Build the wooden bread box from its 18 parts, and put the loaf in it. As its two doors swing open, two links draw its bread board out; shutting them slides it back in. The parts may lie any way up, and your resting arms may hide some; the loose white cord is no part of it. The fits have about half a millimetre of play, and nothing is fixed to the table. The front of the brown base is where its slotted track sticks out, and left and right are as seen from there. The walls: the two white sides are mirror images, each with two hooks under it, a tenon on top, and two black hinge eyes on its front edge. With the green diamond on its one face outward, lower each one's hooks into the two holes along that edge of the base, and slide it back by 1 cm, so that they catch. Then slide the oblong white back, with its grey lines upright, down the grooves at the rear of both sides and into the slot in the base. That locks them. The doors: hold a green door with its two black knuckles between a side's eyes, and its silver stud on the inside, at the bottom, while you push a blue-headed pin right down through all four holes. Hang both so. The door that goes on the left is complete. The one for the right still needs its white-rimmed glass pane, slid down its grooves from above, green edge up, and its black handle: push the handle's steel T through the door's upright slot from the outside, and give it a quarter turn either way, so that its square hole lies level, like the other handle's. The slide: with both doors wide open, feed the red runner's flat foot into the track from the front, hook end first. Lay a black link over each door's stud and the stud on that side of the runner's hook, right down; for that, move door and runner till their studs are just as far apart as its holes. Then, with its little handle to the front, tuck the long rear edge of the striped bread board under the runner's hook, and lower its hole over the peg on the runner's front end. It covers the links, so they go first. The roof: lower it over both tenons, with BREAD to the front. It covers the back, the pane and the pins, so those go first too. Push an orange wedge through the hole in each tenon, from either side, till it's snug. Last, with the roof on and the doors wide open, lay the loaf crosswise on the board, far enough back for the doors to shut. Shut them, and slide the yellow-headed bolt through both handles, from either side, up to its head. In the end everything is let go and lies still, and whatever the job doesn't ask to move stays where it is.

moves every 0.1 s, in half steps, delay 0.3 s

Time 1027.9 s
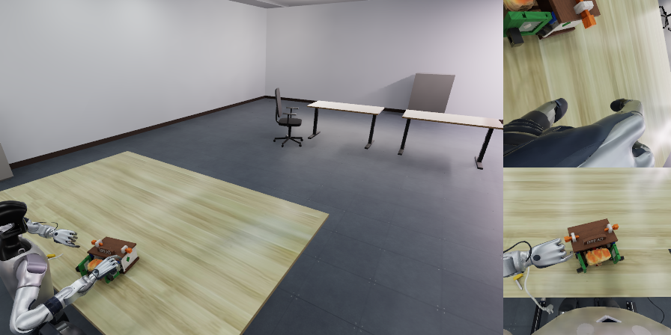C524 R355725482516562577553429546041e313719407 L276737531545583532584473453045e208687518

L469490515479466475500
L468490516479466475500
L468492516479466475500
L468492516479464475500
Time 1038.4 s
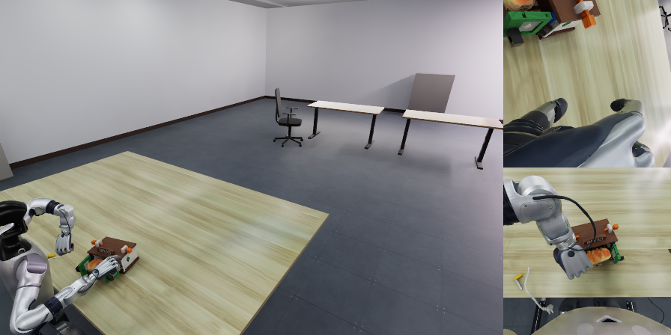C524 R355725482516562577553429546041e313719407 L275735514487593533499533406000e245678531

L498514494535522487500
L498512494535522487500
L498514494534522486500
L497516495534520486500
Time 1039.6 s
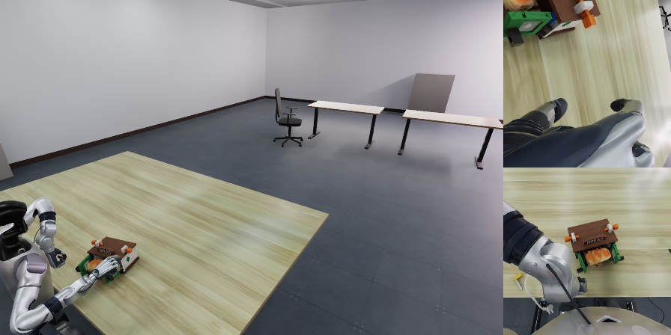C524 R355725482516562577553429546041e313719407 L273744512529554579480584449000e254679529

L509544518508504495500
L507542515505502497500
L504544510
L504536510
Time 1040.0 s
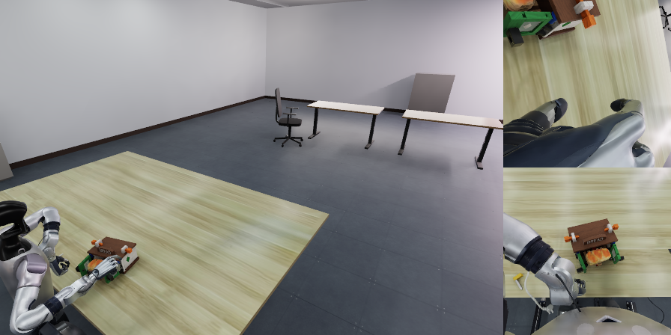C524 R355725482516562577553429546041e313719407 L273756514533549581483587454000e255692531

L503530508
L502526503
L501522502
L501522502
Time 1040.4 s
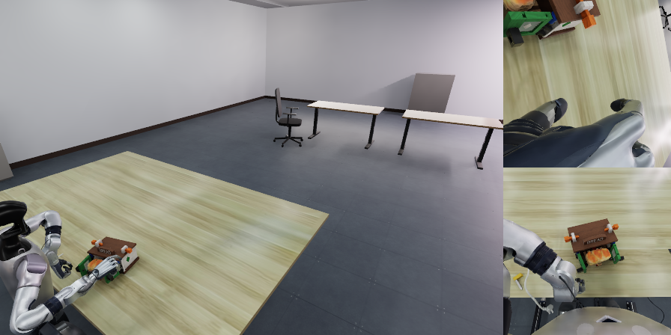C524 R355725482516562577553429546041e313719407 L273763516533547582482588456000e255697531

L501520502
L503522501
L502516499
L502510499
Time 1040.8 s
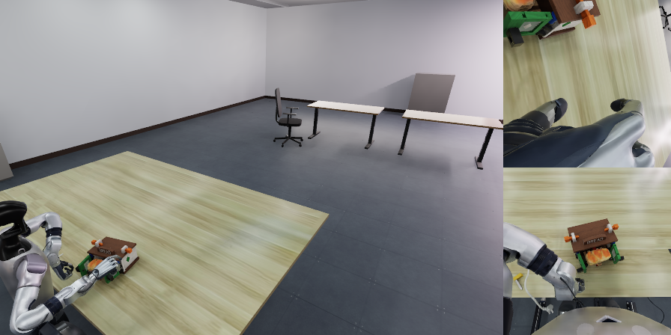C524 R355725482516562577553429546041e313719407 L273765517533547582482588456000e255699531

L501506497
L501504497
L501504497
L500504496
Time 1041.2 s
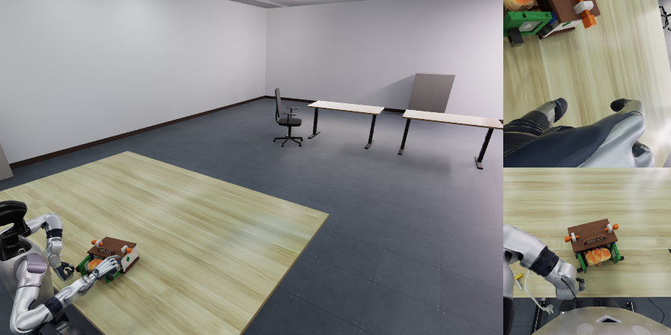C524 R355725482516562577553429546041e313719407 L273767518533547582483588456000e255701530

L498504497
hold
hold
hold
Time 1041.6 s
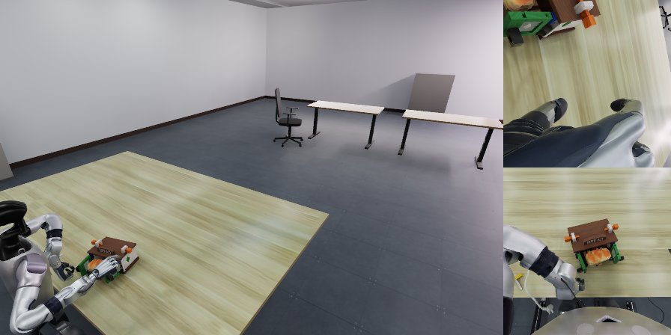C524 R355725482516562577553429546041e313719407 L273767517533547582483588456000e255701530

L514500496
L529500493499498498500
L540498489499486498500
L540498489500476500500
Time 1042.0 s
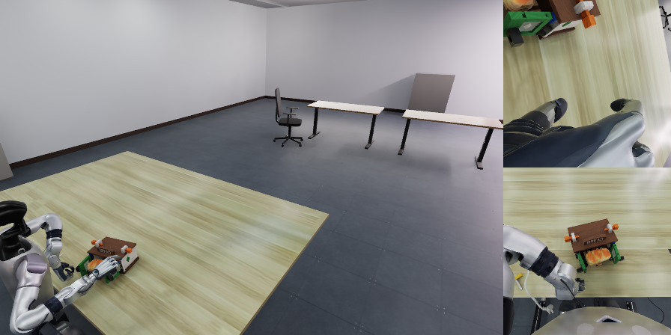C524 R355725482516562577553429546041e313719407 L274768517534547581483588456000e255701530

L539496487501468502500
L540496489502466499500
L541496490500464500500
L543496494499464498500
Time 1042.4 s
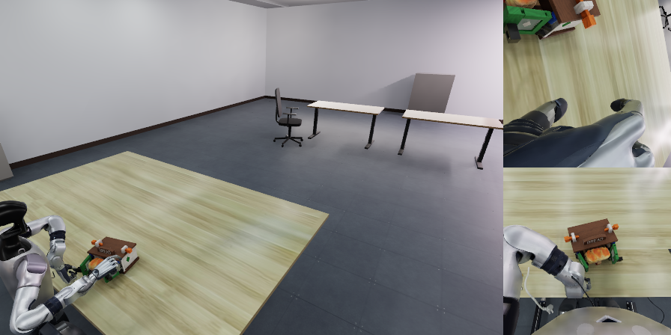C524 R355725482516562577553429546041e313719407 L281768514528547584487588455000e261703528

L544496498499464498500
L546494501501464497500
L546494506502464499500
L547494510500464500500
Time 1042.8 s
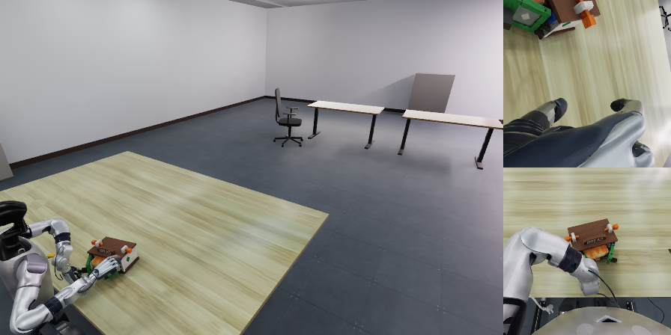C524 R355725482516562577553429546041e313719407 L286768512514547587494588453000e266704524

L547494515499464498500
L546494516499464498500
L542494521499466498500
L535494521499470498500
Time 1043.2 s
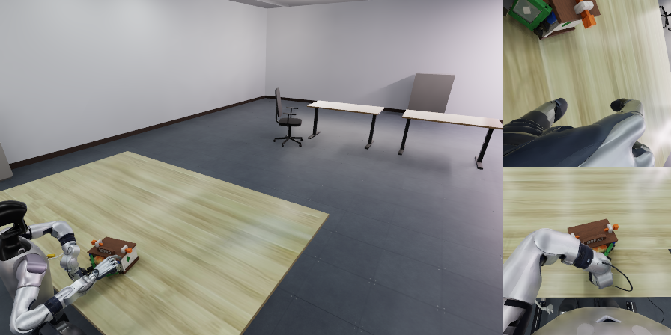C524 R355725482516562577553429546041e313719407 L295768512496547588503588453000e272705520

L527492520499476498500
L517492515502484499500
L516492514502488499500
L516494514499488498500
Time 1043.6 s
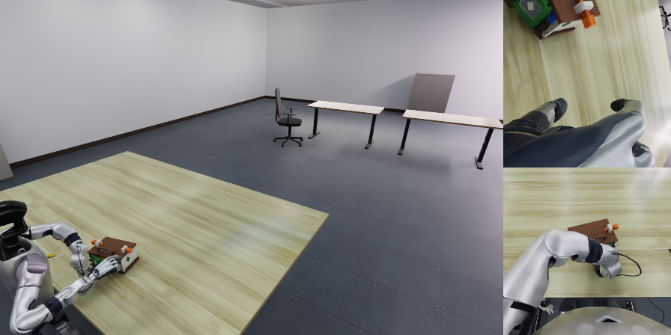C524 R355725482516562577553429546041e313719407 L300768514483547587510588454000e275705516

L519494514499486498500
L520494516501484497500
L519494514502484499500
L513492513501488497500
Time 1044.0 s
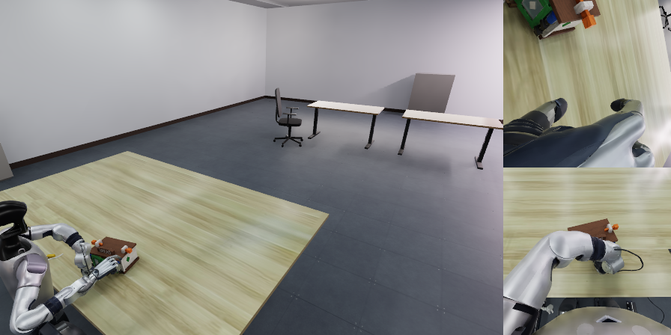C524 R355725482516562577553429546042e313719407 L302768516477547585513588455000e277705514

L508492509499492498500
L504494507
L505494504
L505494504
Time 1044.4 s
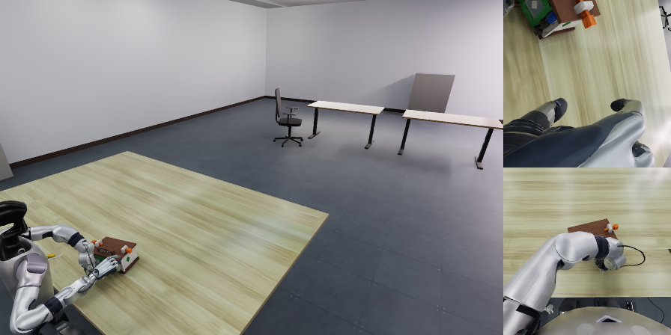C524 R355725482516562577553429546042e313719407 L304768517473547584515588456000e278705512

L505494504
L504496502
L502496503
hold
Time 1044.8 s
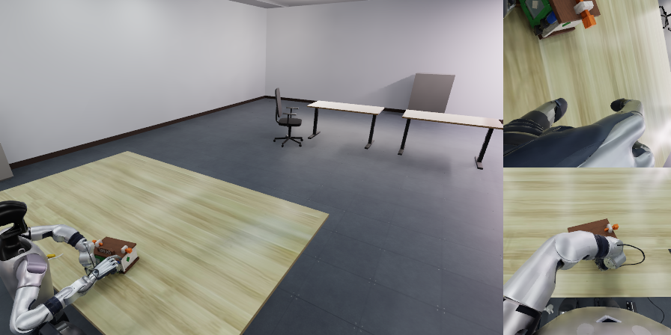C524 R355725482516562577553429546042e313719407 L304767518472547584516588456000e278704512

hold
hold
hold
L490496485
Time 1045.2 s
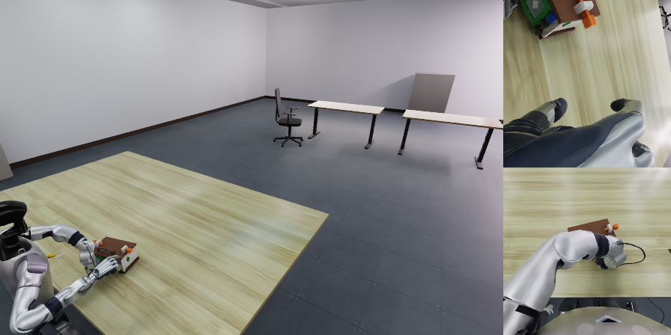C524 R355725482516562577553429546042e313719407 L305767518471547583517588456000e278704513

L483494470
L482486464498496494540
L484482463493492485540
L479478482491484475531
L477478493488482467510
L475478502488480463505
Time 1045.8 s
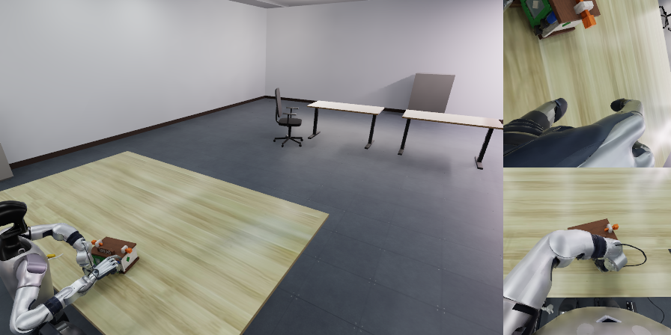C524 R355725482516562577553429546042e313719407 L303765516470547583520588458022e276704516

L478478502489482460500
L480476506489482460500
L482476505490482459500
L483474506489482457500
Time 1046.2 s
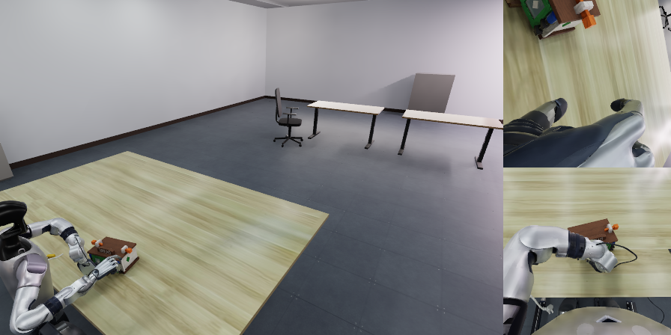C524 R355725482516562577553429546042e313719407 L296761518468557575543580458040e264703526

L483474506489482457500
L483472506489482457500
L484472505491482456500
L484472508491480456500
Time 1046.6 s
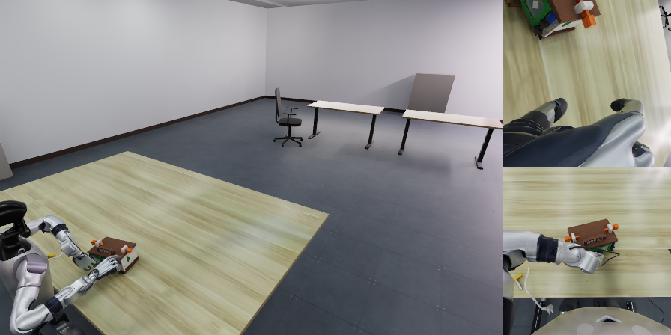C524 R355725482516562577553429546042e313719407 L291758521470566569562568461040e251703531

L483472511491480456500
L483470511492482458500
L483470511492482458500
L485470510492482458500e425498472
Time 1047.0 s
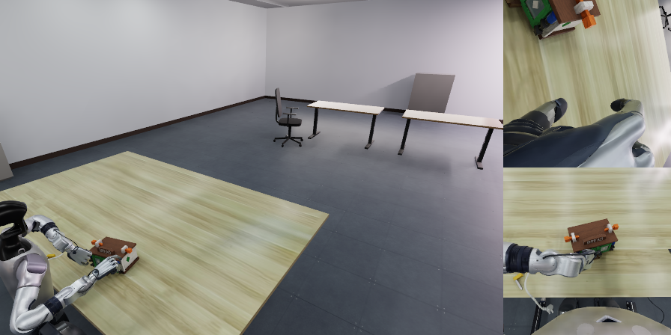C524 R355725482516562577553429546042e313719407 L285754524477577560583548470040e234703531

L483470511493480455500e427494468
L484466512494482454500
L485464517495482456500
L484466512494482457500
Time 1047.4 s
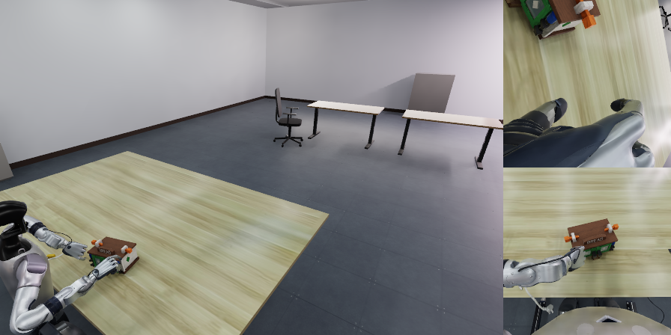C524 R355725482516562577553429546042e313719407 L281751527485583553593530480040e222701528

L483468511492480458500
L481468512492480458500
L480468513492480458500
L478470514492478458500
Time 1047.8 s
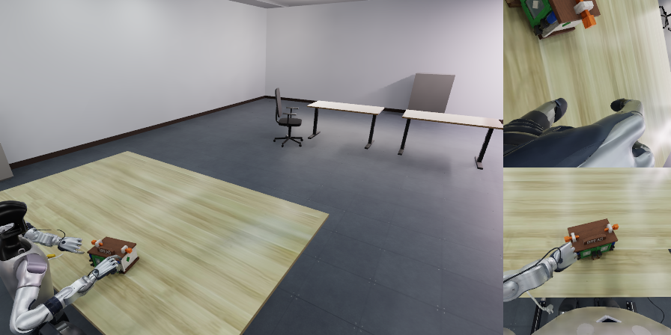C524 R355725482516562577553429546042e313719407 L275747531499588548600504495040e211697521

L475472513490478459500
L475474513490478459500
L473476513489476460500
L473478513489476460500
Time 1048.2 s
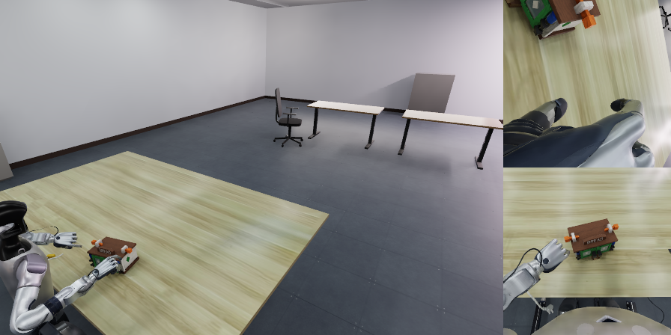C524 R355725482516562577553429546042e313719407 L271742535514588546598480508040e206693517

L471478514490476462500
L469478515488476463500
L468480513488476463500
L468480513488476463500
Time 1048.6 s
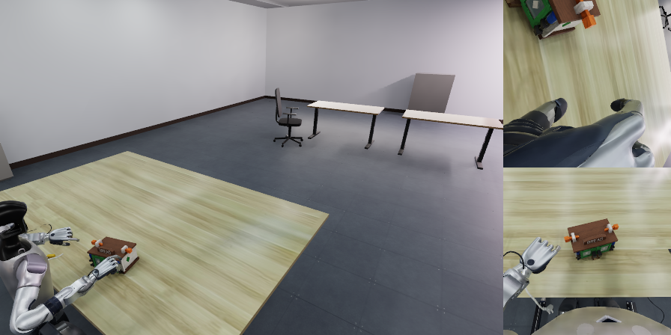C524 R355725482516562577553429546042e313719407 L266738538528585544588459523040e204690514

L468482513488476463500
L469480515488476463500
L469482515486476464500
L466484514486476464500
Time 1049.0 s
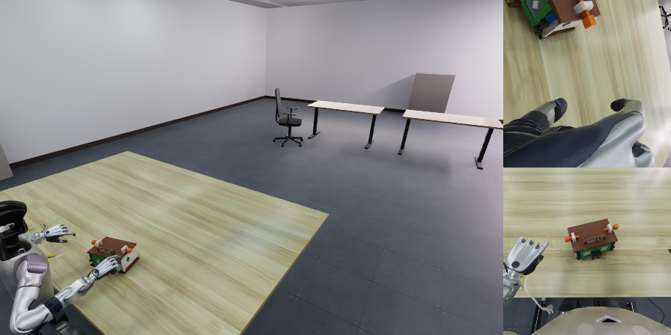C524 R355725482516562577553429546042e313719407 L262734541539581544575444536040e204688513

L465484515486476464500
L465486515486476464500
L466484517486476464500
L468484516486476464500
